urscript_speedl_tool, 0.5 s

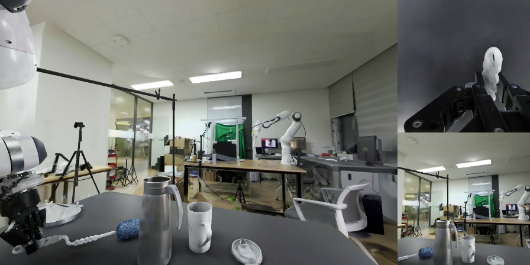R -487 308 439, 28 95 10, -38 2 93, 21. Camera 344, 0 -8 100, 100 -1 0

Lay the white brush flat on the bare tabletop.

speedl(in_tool([-0.001, -0.001, -0.001, 0.00, 0.00, -0.01]), a=5)
rq_move(255)
